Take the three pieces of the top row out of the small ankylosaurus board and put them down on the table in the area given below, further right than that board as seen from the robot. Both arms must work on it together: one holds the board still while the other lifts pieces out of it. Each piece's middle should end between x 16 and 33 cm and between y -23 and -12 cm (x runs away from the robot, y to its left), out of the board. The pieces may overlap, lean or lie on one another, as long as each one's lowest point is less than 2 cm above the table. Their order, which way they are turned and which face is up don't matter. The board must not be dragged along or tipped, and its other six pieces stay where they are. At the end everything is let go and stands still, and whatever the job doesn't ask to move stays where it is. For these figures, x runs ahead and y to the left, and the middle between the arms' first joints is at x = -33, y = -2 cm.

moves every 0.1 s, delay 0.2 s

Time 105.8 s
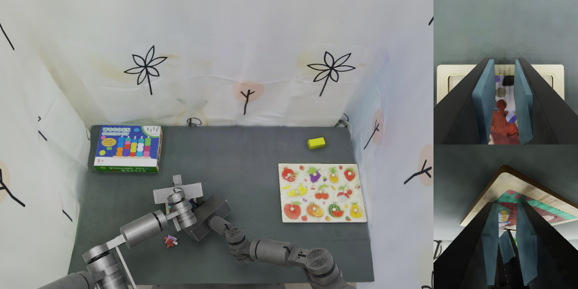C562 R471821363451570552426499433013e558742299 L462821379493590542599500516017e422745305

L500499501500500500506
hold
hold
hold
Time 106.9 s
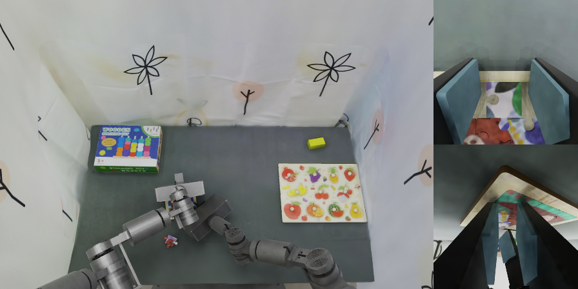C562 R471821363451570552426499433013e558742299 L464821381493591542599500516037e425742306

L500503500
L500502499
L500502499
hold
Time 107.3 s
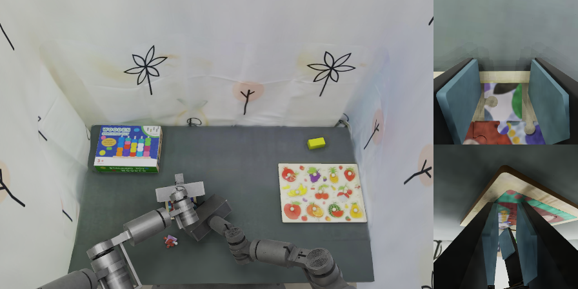C562 R471821363451570552426499433013e558742299 L464823381493591542599500516037e425742306

L500501499
L500501499500500500495
L500501500500500500495
L500501500500500500495
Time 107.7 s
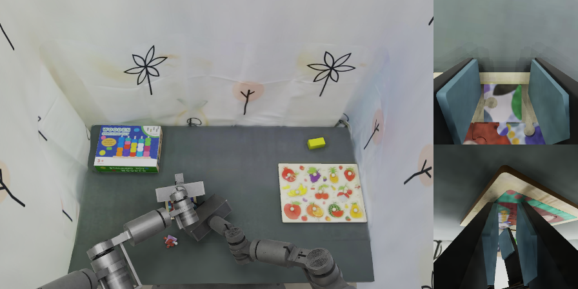C562 R471821363451570552426499433013e558742299 L464823381493590542599500516036e425742306

L500500500500500500495
L500500500500500500495
L500500500500500500495
L500500500500500500495
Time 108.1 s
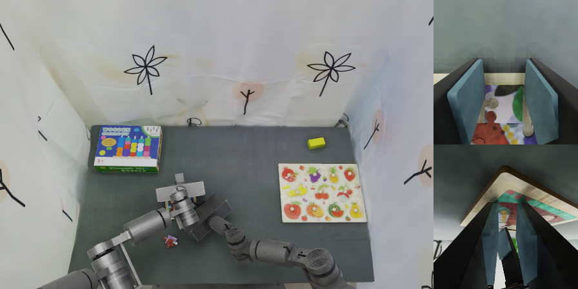C562 R471821363451570552426499433013e558742299 L464823381493590542599500516029e426742306

L500500500500500500495
L500500500500500500495
L500499501500500500509
L500498501
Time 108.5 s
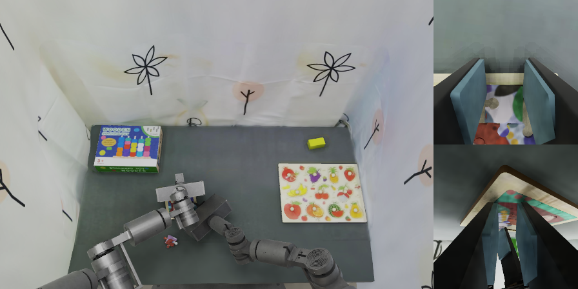C562 R471821363451570552426499433013e558742299 L464823381493590542599500516028e426742306

L500498501
L500498501
L500497500
L500496500
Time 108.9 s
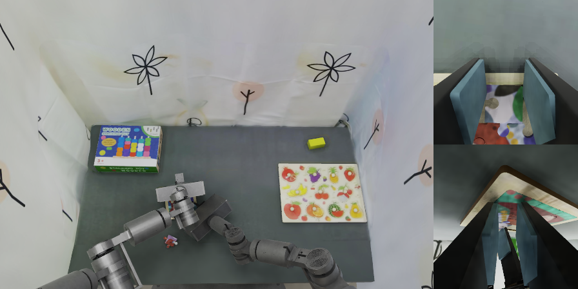C562 R471821363451570552426499433013e558742299 L464823381493590542599500516028e426742306

L500497501
L500498501
L499498502
L499498503
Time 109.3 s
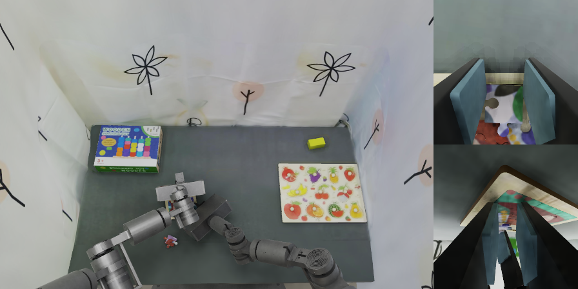C562 R471821363451570552426499433013e558742299 L464821381493590542599500516028e425742306

L498499503
L498499504
L498500504
L499500502
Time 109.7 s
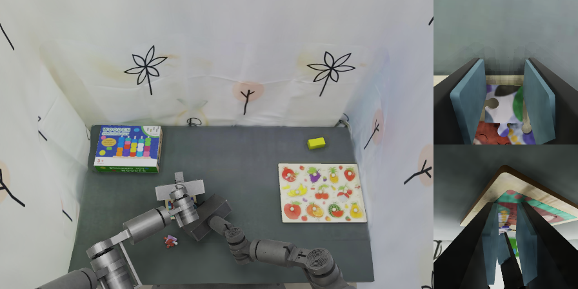C562 R471821363451570552426499433013e558742299 L464821382493590542599500516028e425742307

L499500502
L499500503
L499499503
L500499503
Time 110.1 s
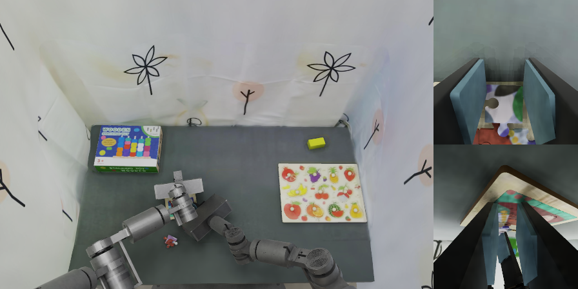C562 R471821363451570552426499433013e558742299 L462821383493590542599500516028e425741307

L500500503
L499500502
L499500502
L499501502
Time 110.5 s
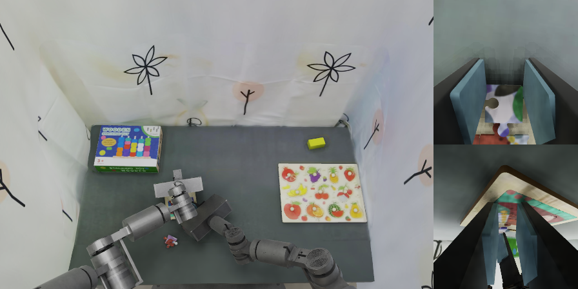C562 R471821363451570552426499433013e558742299 L462821384493590542599500516028e426740308

L499501502
L500500502
L500500502
L499501502
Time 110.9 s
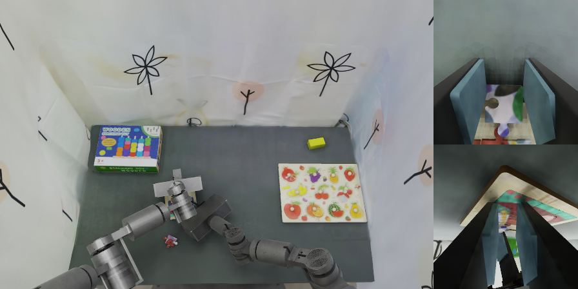C562 R471821363451570552426499433013e558742299 L462822385493590542599500516028e426739308

L499501501
L500501501
L500501501
L500501500500500500514
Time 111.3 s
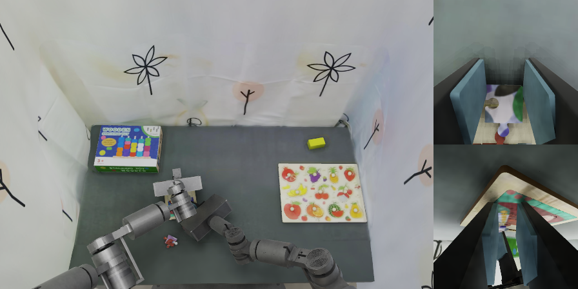C562 R471821363451570552426499433013e558742299 L462822385493590542599500516028e426738309

L500500500500500500510
hold
hold
hold
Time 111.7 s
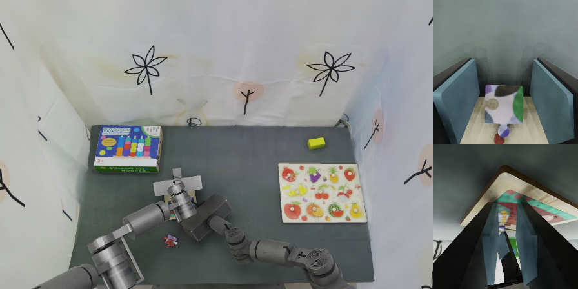C562 R471821363451570552426499433013e558742299 L462822386493590542599500516039e427738309

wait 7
L499500500
L499501500
L500502500
L500502500
L499502500
L499501500500500500495
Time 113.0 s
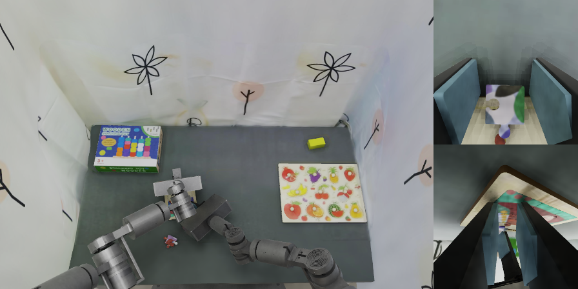C562 R471821363451570552426499433013e558742299 L461823386493590542599500516038e427738309

L500500500500500500495
L500500500500500500495
L500500500500500500495
L499500500500500500495
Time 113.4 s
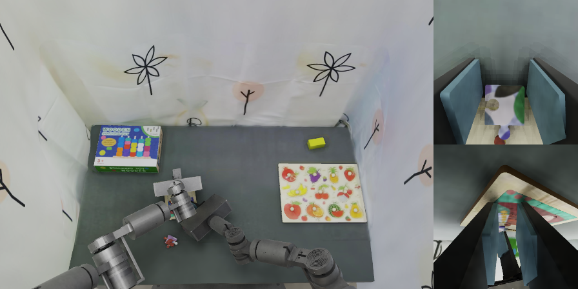C562 R471821363451570552426499433013e558742299 L461823386493590542599500516034e427738309

L500500500500500500495
L501500500500500500495
L500500500500500500495
L500500500500500500495
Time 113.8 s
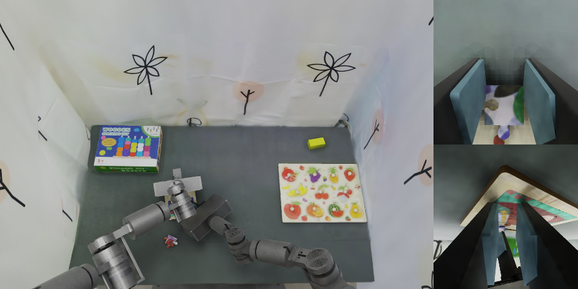C562 R471821363451570552426499433013e558742299 L462823386493590542599500516028e427738309

L500500500500500500495
L500500500500500500508
L500499500
L500498500
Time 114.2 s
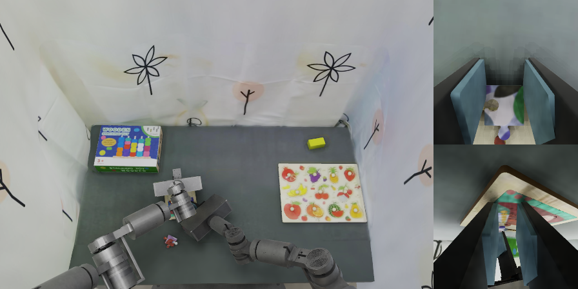C562 R471821363451570552426499433013e558742299 L461823386493590542599501516028e427738309

L500497500
L500496500
L500495501
L500494501
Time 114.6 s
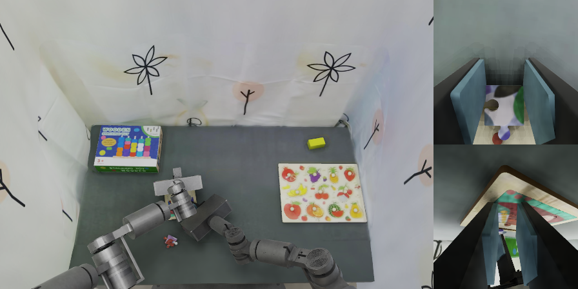C562 R471821363451570552426499433013e558742299 L462821386493590542599500516028e427738309

L500493500
L500496500
hold
hold
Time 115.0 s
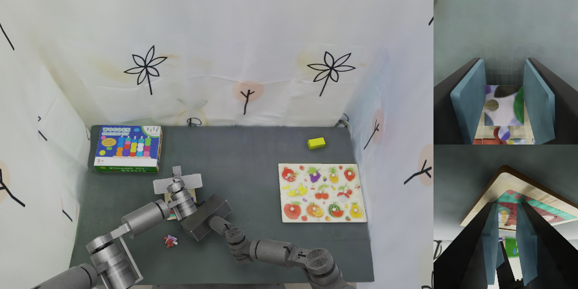C562 R471821363451570552426499433013e558742299 L462819386493590543599500516028e426738309

hold
L497497499
L494494498
L493493495500501500500
L492493493500502500500
